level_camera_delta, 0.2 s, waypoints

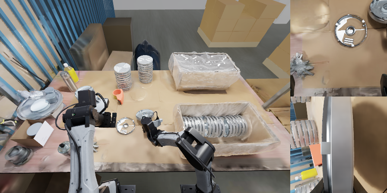R -9 769 465, -25 44 86, 12 90 -43, 20. L -204 540 316, 1 89 46, 100 0 -2, 98. Camera 838, 0 75 66, 100 0 0

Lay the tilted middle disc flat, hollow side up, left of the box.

R505508500501502499480 L500500500500500500501
